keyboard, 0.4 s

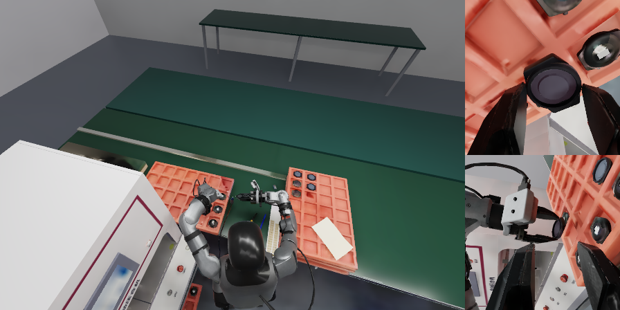R 36 929 467, -99 15 8, 16 97 20, 34. L -139 980 421, -6 99 -11, 59 -5 -81, 44. Camera 1104, 0 78 63, 100 0 0

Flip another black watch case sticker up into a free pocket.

R> a11 f1 w2 x1 L> d13 r13 w13 e5 l1 x10
